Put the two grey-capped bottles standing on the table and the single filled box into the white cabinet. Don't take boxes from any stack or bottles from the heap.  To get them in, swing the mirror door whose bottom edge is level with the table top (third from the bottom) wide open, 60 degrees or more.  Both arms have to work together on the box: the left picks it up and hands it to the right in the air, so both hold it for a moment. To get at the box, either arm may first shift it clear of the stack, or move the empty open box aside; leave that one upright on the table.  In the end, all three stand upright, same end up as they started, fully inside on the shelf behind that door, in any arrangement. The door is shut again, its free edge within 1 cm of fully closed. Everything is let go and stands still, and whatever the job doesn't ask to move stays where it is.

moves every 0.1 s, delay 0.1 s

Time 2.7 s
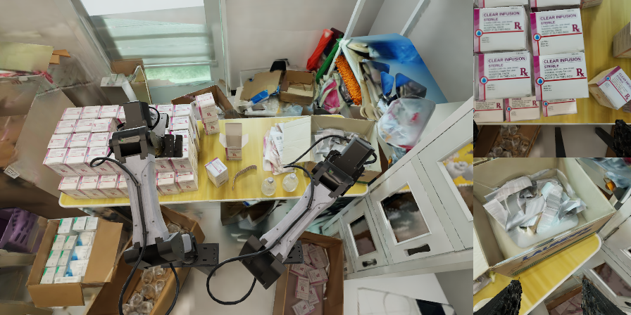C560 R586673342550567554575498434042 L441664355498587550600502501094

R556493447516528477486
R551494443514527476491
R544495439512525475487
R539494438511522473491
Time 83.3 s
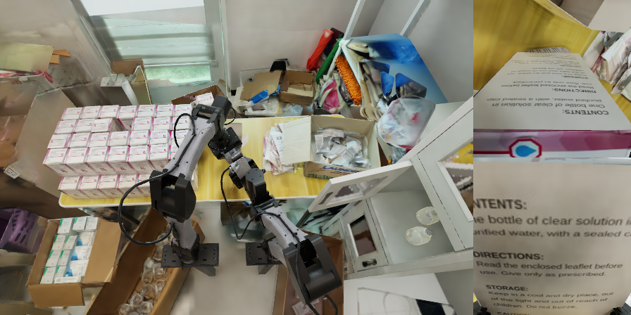C560 R498704366464529589585470544056 L493695367530595506584471545055

R493485506503498504488
R494486506503498504494
R493485506503498504494
R493485506503498504494
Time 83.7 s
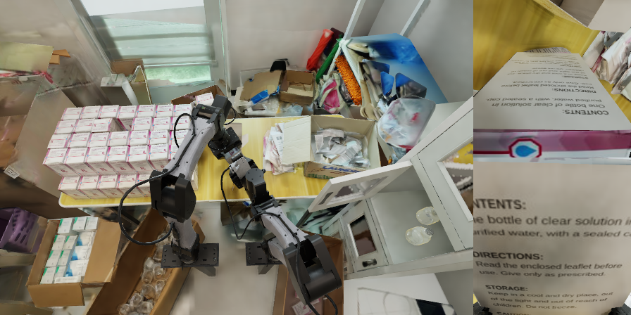C560 R498704366464529589585470544055 L493695367530595506584471545055

R494485506503498504504
R493485506503498504500
R493485506503498504500
R494485506503498504500
R493485506503498504500
R493485506503498504500
R494486506503498504500
R493485506503498504500
R493486506503498504500
R494486506503498504500
R493485506503498504500
R493485506503498504500
R493485506503498504500
R493485506503498504500
R493485505503498504500
R494486505503498504500
R494486504504498504500
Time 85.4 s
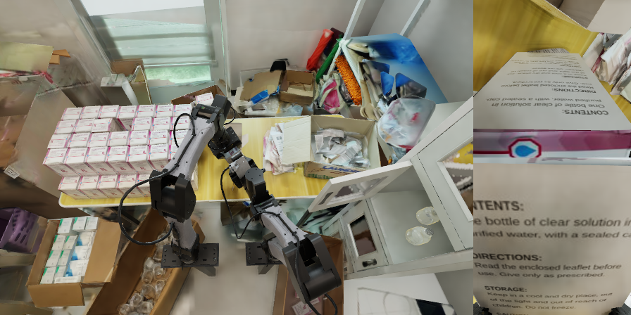C560 R498704366465529589585470544055 L493695368530595507584470545055

R494486504504498504500
R494486504504498504500
R494486503504498504500
R494486503504498504500
R495486503504498504500
R495486503504498504500
R495486503504498503500
R494486503504498503500 L501500499499500500532
R495486503504498503500 L501500499499500500532
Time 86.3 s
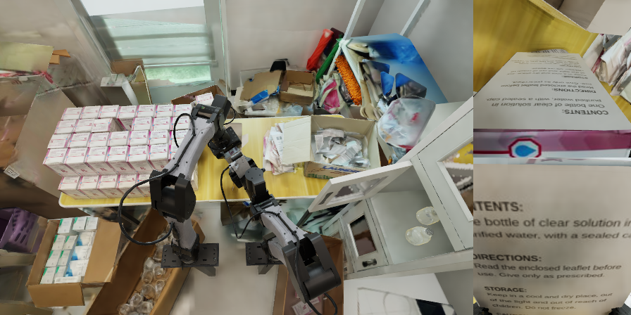C560 R498704367465529589585471544055 L493695368530595507584470545056

R495487503504498503500 L500500498499500500527
R496488502503498503500 L498503498
R497489502503498503500 L497504498
R497489502504499502500 L497504498
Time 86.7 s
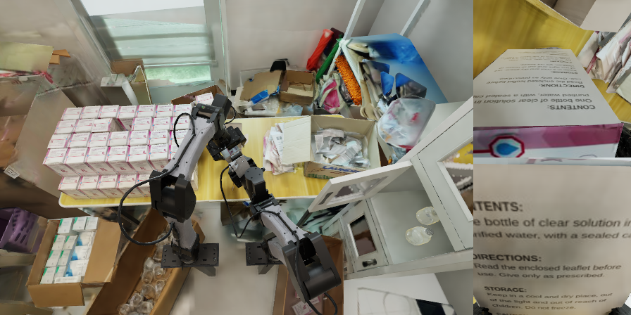C560 R497704367463529588585472545055 L494694368532595507584469545085

R498489502504499502500 L497504498
R501493498502499501500 L494498499501499502500
R503498493501499501500 L491492500503499502500
R509503489497502502500 L481477501510500503500
R514508484494504502500 L471463503516501504500
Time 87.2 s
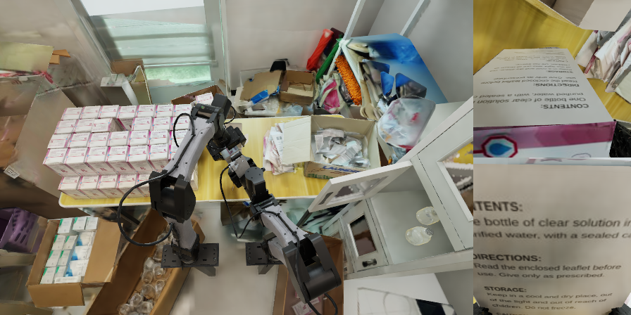C560 R497703366462528588585472545055 L494692368532594508584468544085

R526509482487510504500 L461460502522510511500
R537511481481516506500 L451464502524517518500
R550498481478523509500 L449476499522522525505
R556482482478527512500 L450485497520524528505
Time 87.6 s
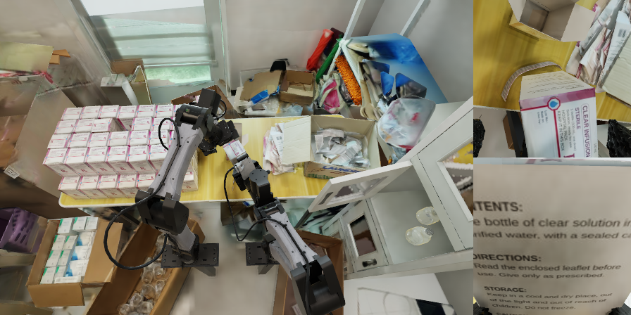C560 R503702362467535588589481540055 L487678368530591528588462528086

R563465480481531512500 L452489496518523528500
R566461476482532511500 L453490495517523528500
R564462470483532508500 L456494494515520526500
R562462466484531506500 L460498496513517524500
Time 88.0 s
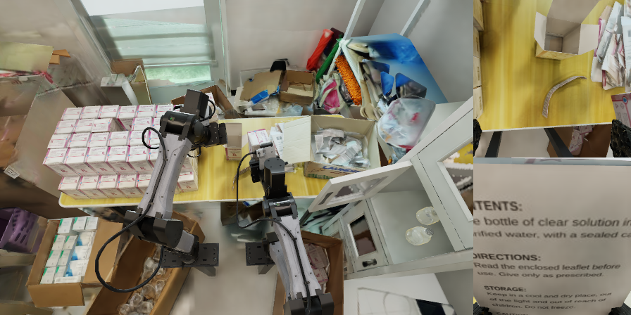C560 R521684360489542590599497514055 L476670365520589542598478501090

R558461461486529503500 L466501499510513520500
R557459460487528502500 L471501502509510517500
R557461458488528501500 L478503505506506513500
R557464457489529501500 L481506505504502510500
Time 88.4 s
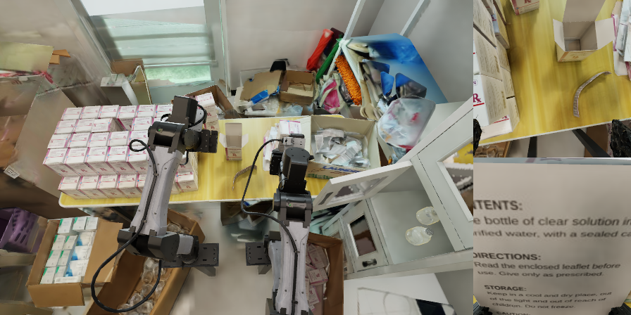C560 R540663352514547587599502483055 L469667362514586549599492486090

R557472454491530501500 L485507506502500507500
R555477451493531501500 L487509506501499506500
R553484450495531500500 L488508507501499506500
R550488451497530499500 L489508507501498506500
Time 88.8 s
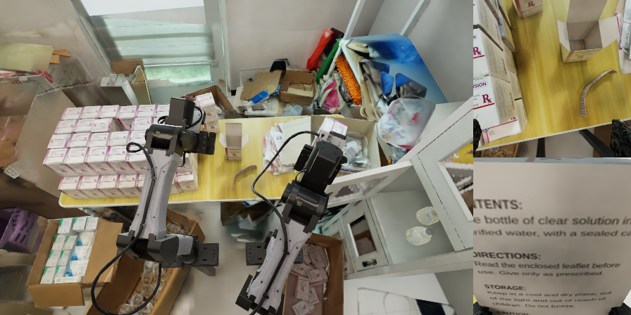C560 R562649339545549575585502447055 L467667361513585550598495483090

R550495451499529498500 L489508507501498505500
R552499451500530497500 L489508507501498505500
R553509451500529496500 L489508506500498505500
R556517453501528494500 L490507506500498505500
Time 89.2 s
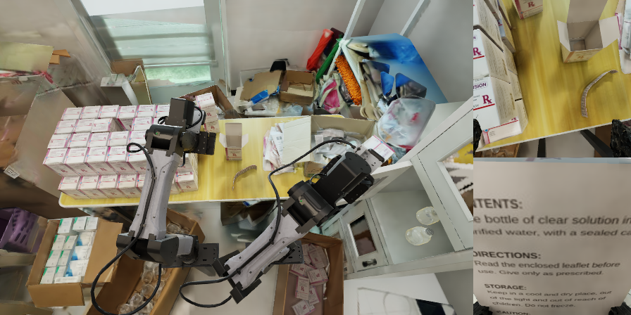C560 R580647322571549551558502418055 L467667362513585551598496483090

R556531455501525492500 L490507506500498505500
R554537458501523490500 L490507506500498505500
R551539468502517486500 L490507506500498505500
R549535476502514482500 L490507506500498505500
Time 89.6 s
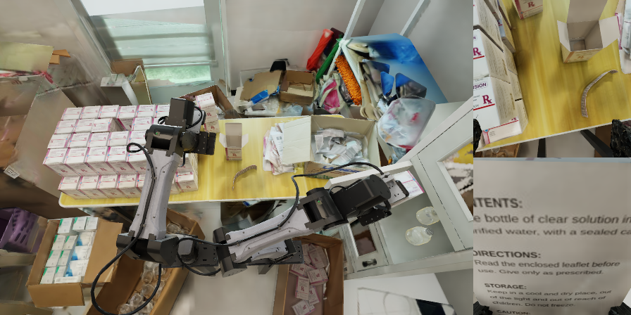C560 R598663308581551527530502405055 L467667362512585551598496483090

R546535488503509478500 L491507506500498504500
R545534497503505476500 L493506505500498503500
R542534504503502475500 L496504504
R540532509503501475500 L498503503
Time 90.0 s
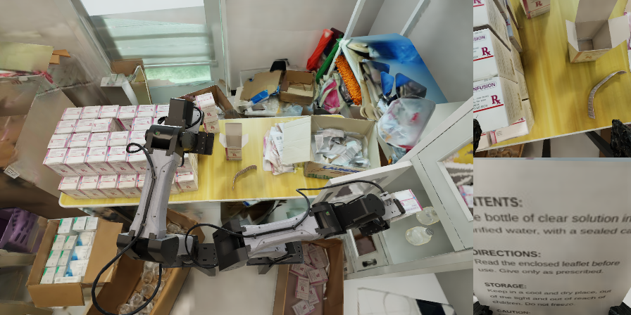C560 R609685306586545522524502403055 L465668362509586551599499484090

R535528511503500476500 L498503503
R532522512504499476500 L498503502
R532515510504500477500 L499503502
R532511510504500477500 L499503502
